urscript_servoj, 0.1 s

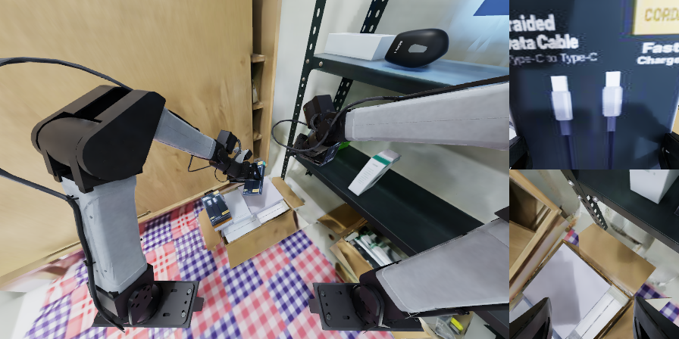R joints 14 93 63 -24 8 35, 408 -174 516, 59 -1 -81, -33 -92 -23, 55. L joints -20 118 66 -12 32 -11, 382 19 405, 17 -63 -76, -32 -76 56, 83. Camera -6 0 863, 69 1 -72, 1 -100 0
servoj([0.2420, 1.6218, 1.0914, -0.4247, 0.1476, 0.6080]) # right
rq_move(112) # right
servoj([-0.3426, 2.0620, 1.1553, -0.2131, 0.5626, -0.1994]) # left
rq_move(40) # left

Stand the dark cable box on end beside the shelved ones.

servoj([0.1868, 1.5813, 1.0992, -0.4682, -0.1397, 0.4780]) # right
rq_move(108) # right
servoj([-0.3659, 2.1177, 1.2329, -0.1458, 0.7393, -0.1025]) # left
rq_move(84) # left
